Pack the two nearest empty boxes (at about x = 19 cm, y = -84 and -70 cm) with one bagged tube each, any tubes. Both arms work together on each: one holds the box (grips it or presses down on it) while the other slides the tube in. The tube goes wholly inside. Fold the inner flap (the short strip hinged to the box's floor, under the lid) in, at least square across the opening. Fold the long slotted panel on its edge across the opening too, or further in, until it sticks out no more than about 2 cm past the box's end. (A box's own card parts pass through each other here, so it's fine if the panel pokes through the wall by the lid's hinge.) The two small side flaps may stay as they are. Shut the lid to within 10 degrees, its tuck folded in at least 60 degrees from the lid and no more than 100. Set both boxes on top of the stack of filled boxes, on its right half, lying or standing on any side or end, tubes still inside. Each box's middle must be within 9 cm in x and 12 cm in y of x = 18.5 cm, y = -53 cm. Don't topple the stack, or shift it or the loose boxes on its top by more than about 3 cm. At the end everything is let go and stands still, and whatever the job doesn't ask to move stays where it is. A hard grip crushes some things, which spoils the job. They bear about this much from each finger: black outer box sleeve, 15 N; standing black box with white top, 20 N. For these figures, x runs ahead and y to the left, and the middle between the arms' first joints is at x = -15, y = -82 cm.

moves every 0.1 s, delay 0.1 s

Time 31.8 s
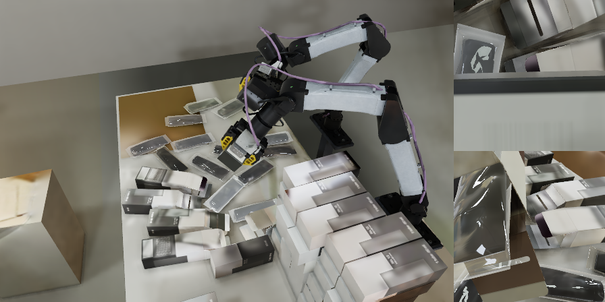C543 R522660479447532421415476548094 L504669426440580489423447536063

R471514490494498503500
R477505488497500503500
R483500486499500503500
R487498487
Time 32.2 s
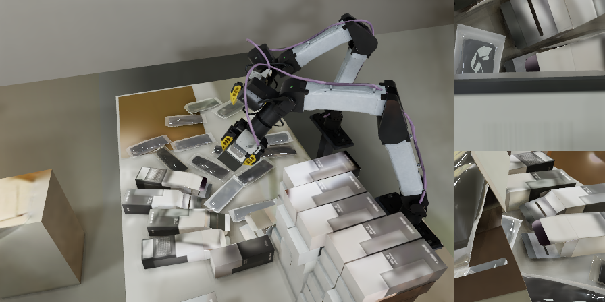C543 R516666477449527418414479546094 L504669426440580489423447536063

R487498489
R487498490502502501500
R486497490502503501500
R485496490502503501500
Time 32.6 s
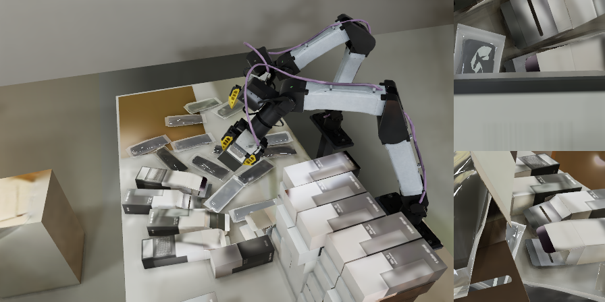C543 R515667474450527417413479545094 L504669426440580489423447536063

R485495491502503501500
R485495491502503501500
R485495491502503501500
R486497490502503500500
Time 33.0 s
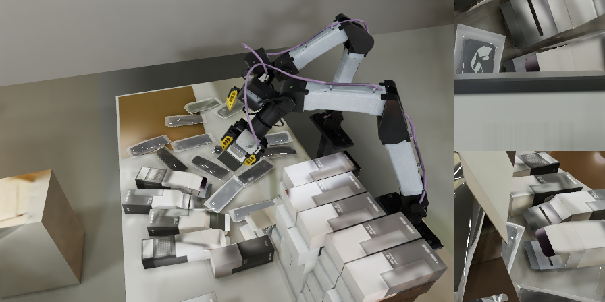C543 R513667471450529418413478545094 L504669426440580489423447536063

R487497491502503500500
R487497491503503500500
R487497491503503500500
R488498491503503499500
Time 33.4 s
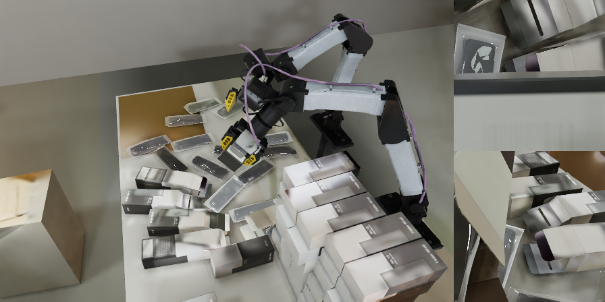C543 R511667468450530419413477545094 L504669426440580490423447536063

R489498490502503499500
R490499493502503499500
R490499495
R491498498
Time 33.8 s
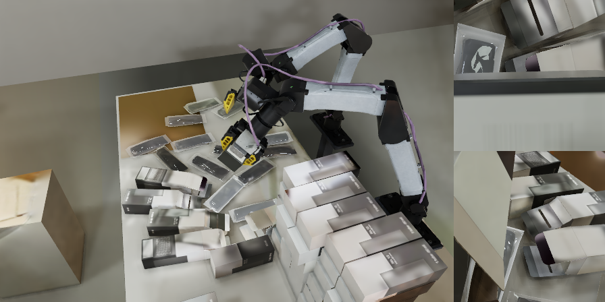C543 R511667466450532419413477544094 L504669426440580490423447536063

R491498498
R492498498
R492497498
R493498498
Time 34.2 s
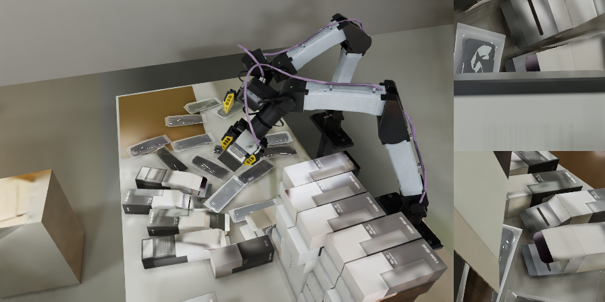C543 R510667466450532420414477545094 L504669426440580490423447536063

R495498499
R498499499
hold
hold
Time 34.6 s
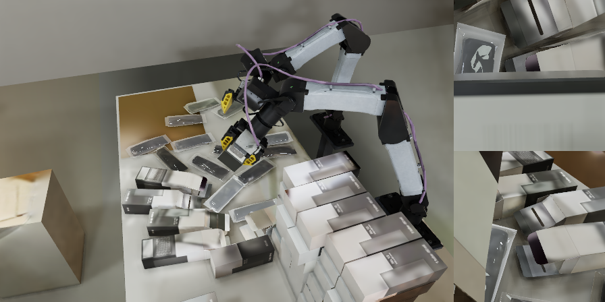C543 R508666466448533421414477546094 L504669426440580490423447536063

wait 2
R498499497
R497499495
R495500493
R494500492
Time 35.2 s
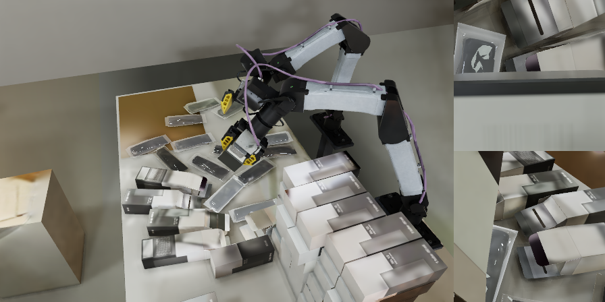C543 R508666465449533421414478546094 L504669426440580490423447536063

R494500492
R494499492
R494498492
R493498492501501501500
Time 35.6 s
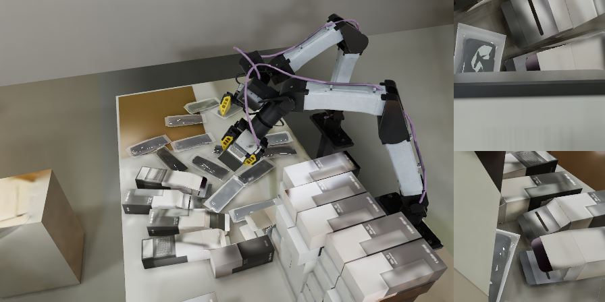C543 R507667462449533420414478546094 L504669426440580490423447536063

R493499493
R493499493
R494501493
R494501492
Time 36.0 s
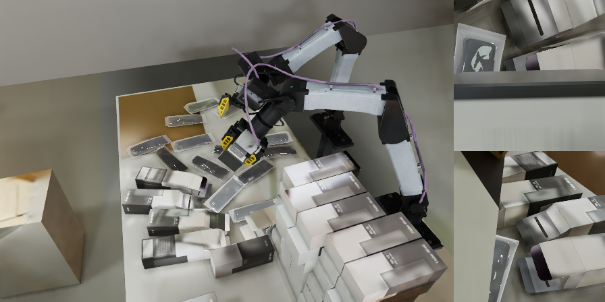C543 R506666459449534421414478545094 L504669426440580490423447536063

R495501495
R496501498
R496501500
R497501500
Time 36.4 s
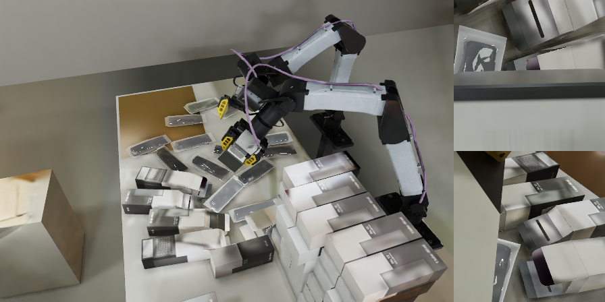C543 R505666458450534421414478545094 L504669425440580489423447536063

R497501500
R497501501
R497500501
R497500501
R498500501
hold
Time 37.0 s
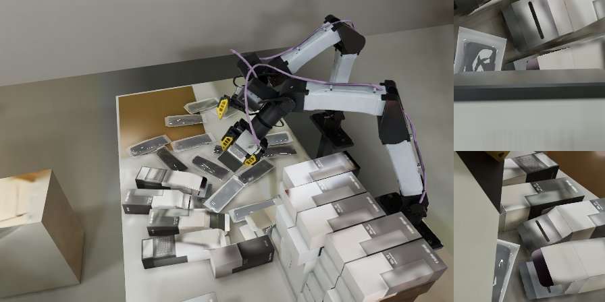C543 R505667458450534420414478545094 L504669425440579489423447536063

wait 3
R501499503
R504498506
R507496510499499500500
R511495515498498501500
R517494522499497501500
R523494528499497500500
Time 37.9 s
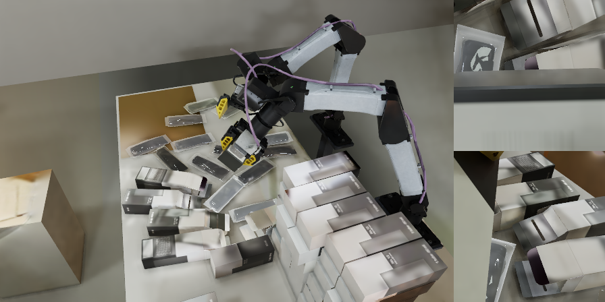C543 R504666460448533421415477547094 L504669426440580490423447536063

R531494531498494500500 L499500498
R539496532497492500500 L499500496
R542499533496492499500 L499500497
R544502532495492499500 L499500497
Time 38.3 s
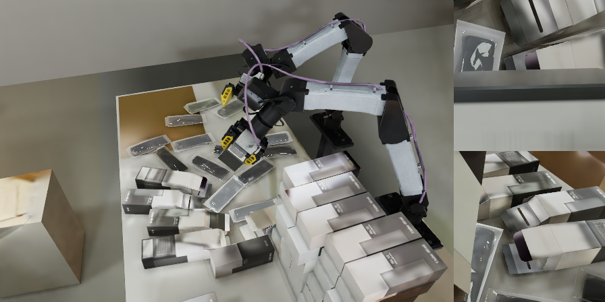C543 R509664472445531423417475549094 L504669426441580491423447536063

R539503526495493499500 L499500497
R534504521495494499500 L499500497
R526503509496493498500 L499500497
R522503501496493498500 L499500498
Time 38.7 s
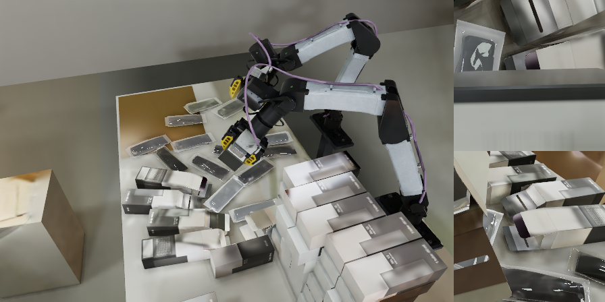C543 R515664482444529423418474550094 L504669426441580491423447536063

R519502496497493498500 L499500498
R517501496497494498500
R516501496497494498500
R516501496497495498500
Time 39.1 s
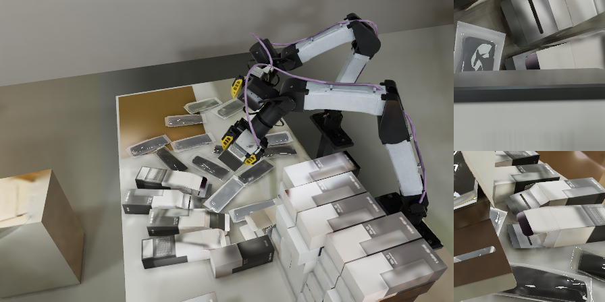C543 R516664483445528421417474549094 L504669426440580490423447536063

R514501496497496498500
R509501498498497498500
R504500499
hold
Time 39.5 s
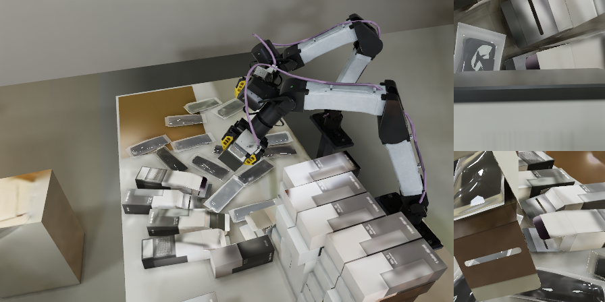C543 R520664482449527419414477546094 L504669426440580490423447536063

hold
hold
R498499501
hold
R498499501
R498499500
R498499500
R498499500
R498499500
R498499500
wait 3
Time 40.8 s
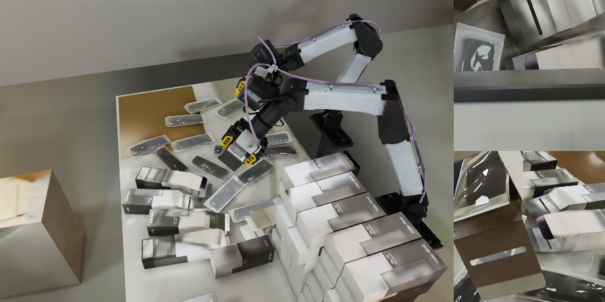C543 R520664482449527418414477546094 L504669426440580490423447536063

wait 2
R489502501495498506500
R480504501490496512500
R476514501487494512500
R480520501486493511500
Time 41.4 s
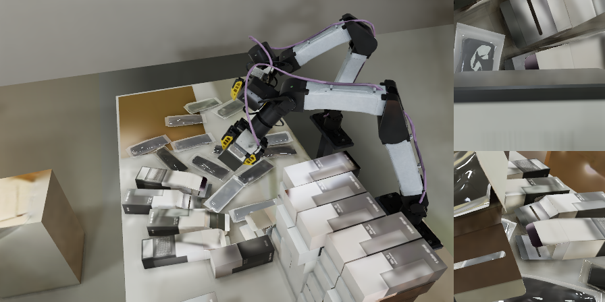C543 R515667482449521417415475546094 L504669426440580490423447536063

R483515500486493511500
R486509500486494512500
R488510500487495510500
R490513501488496509500
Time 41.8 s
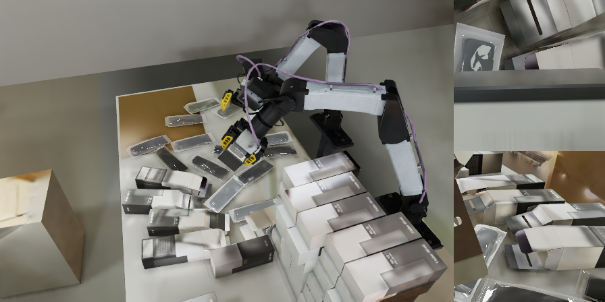C543 R507677483452507413414477546094 L504669426440580490423447536063

R490516497493497505500
R488516494497499503500
R486508492500500503500
R484510490
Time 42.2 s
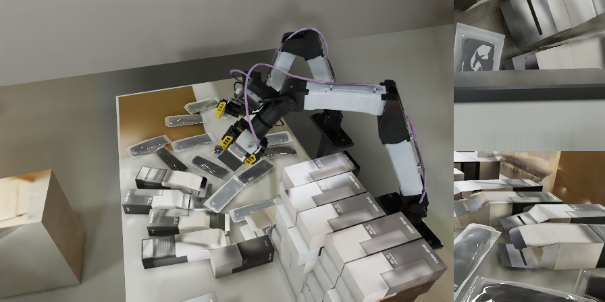C543 R502685483453500412414479546094 L504669426440580490423447536063

R488511485499500500500
R490508482498500500500
R492505479497500500500
R492502479496501500500
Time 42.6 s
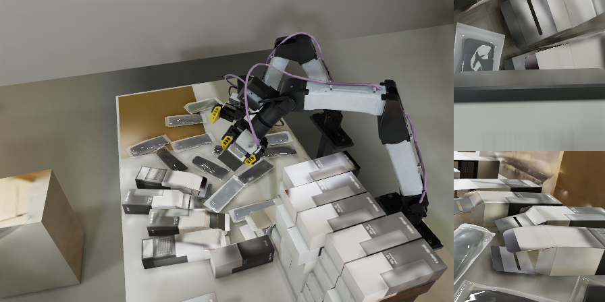C543 R498687478455499411413477544094 L504669426440580490423447536063

R498496484497501499500
R505491489
R510487498
R514484504
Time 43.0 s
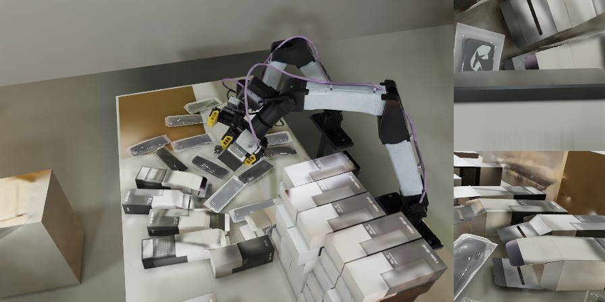C543 R497687474456497410413478544094 L504669426440580490423447536063

R516486507500501498500
R516490509501501495500
R519492508506502490500
R523491506511503487500
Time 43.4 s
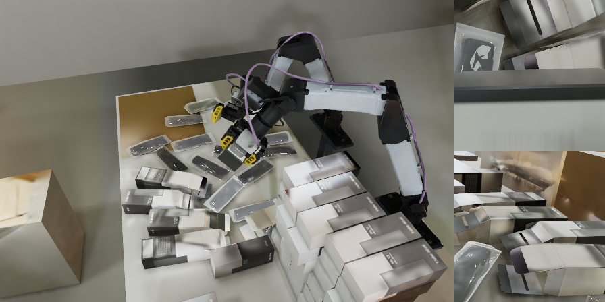C543 R501683475455498411413479545094 L504669426440579490423447536063

R525479497513504489500
R524473490514504490500
R519478483509504492500
R513480478503502495500
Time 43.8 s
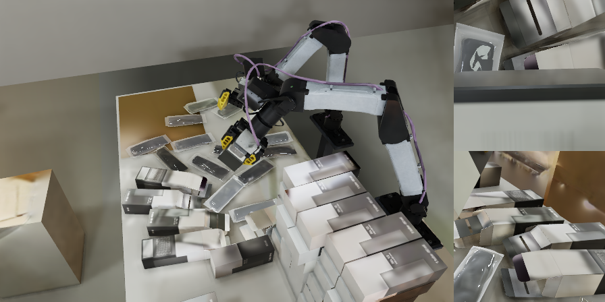C543 R506669475452508413415475545094 L504669426440579490423447536063

R504488475499501497500
R498490474496501498500
R494492473496501499500
R490494474496502501500
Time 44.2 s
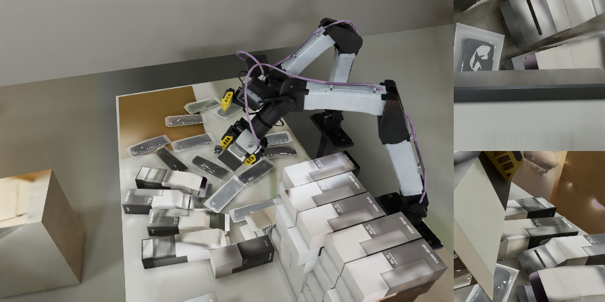C543 R509665466453509412413476544094 L504669426440579490423447536063

R489499478497502500500
R490500481
R493498487
R495497491499501501500
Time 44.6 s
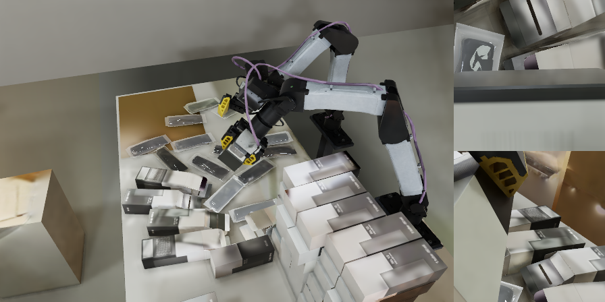C543 R506665459453508412413478544094 L504669426440579490423447536063

R499499497500500499500
R502502501
R510507512505500494500
R517511523510501492500
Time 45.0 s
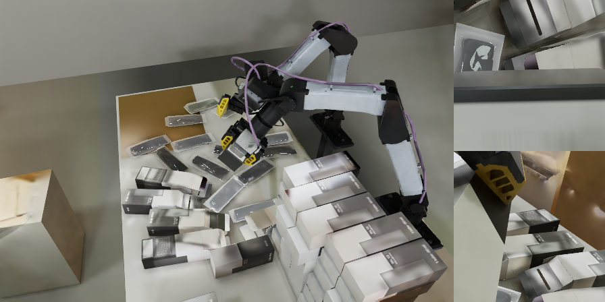C543 R505665458453508412413478544094 L504669426440579490423447536063

R526504535513501491500
R533497541514501492500
R529491533512501494500
R523487523509500496500
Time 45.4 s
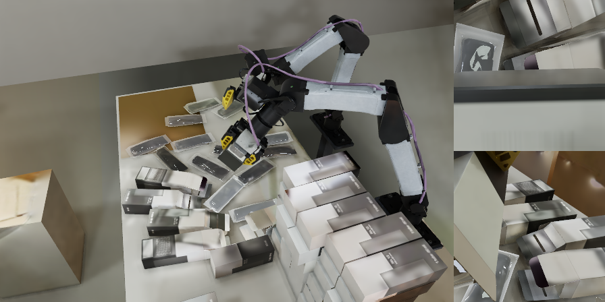C543 R510663470449520416414477546094 L504669426440579490423447536063

R517495511506499496500
R513501503503498496500
R511505500501498496500
R508502500
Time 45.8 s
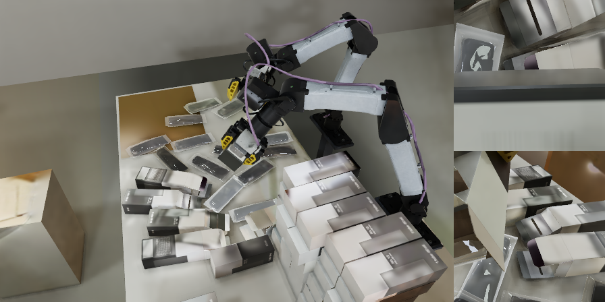C543 R514660474449526418414476545094 L504669426440579490423447536063

R506500500
R505499500
R505498500
R504497500
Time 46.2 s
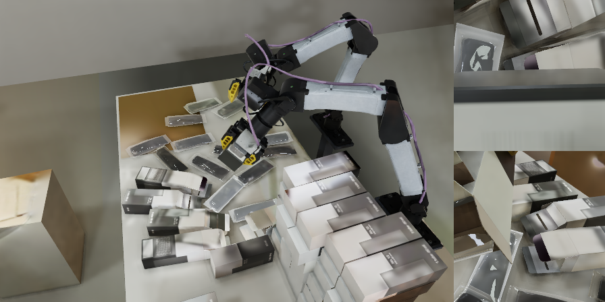C543 R514661474450528418413478545094 L504669426440579490423447536063

R503499500
hold
R501502500
R500503500
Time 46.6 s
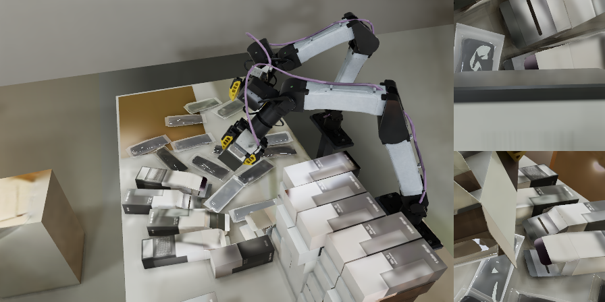C543 R515660474451527417413477544094 L504669426440579490423447536063

R500502500
R500503500
R500502500
R500502500
R500502500
R500502500
R500502500
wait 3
R512496501506502491500
R524492502511504481500
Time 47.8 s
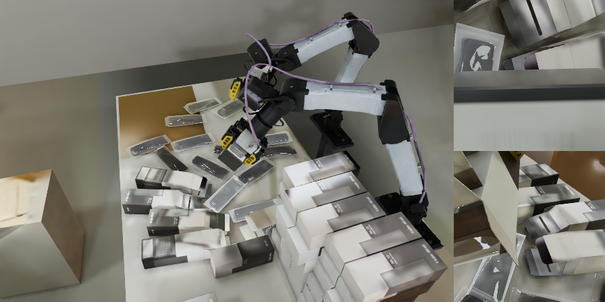C543 R516661474451528417413478544094 L504669426440579490423447536063

R524473495511505479500
R520458487509504481500
R506468475506503483500
R492482468504504483500
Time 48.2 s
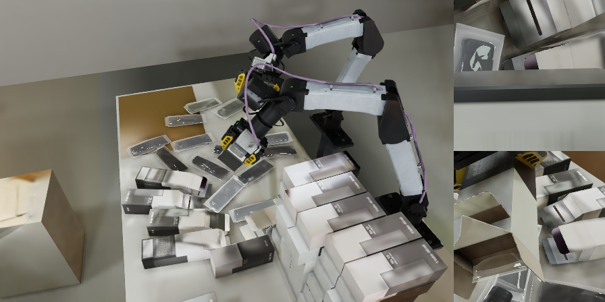C543 R521649471454540421411486544094 L504669426440579490423447536063

R482504466504503485500
R477516467504503490500
R484518488506503495500
R491512506507502500500
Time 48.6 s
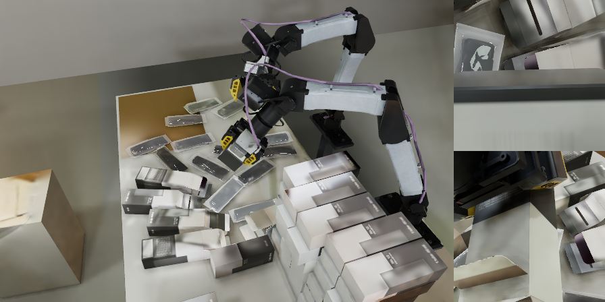C543 R517650460461549422410497543094 L504669426440579490423447536063

R492505521508502508500
R492507527510502512500
R489511526506501517500
R489515521501500520500
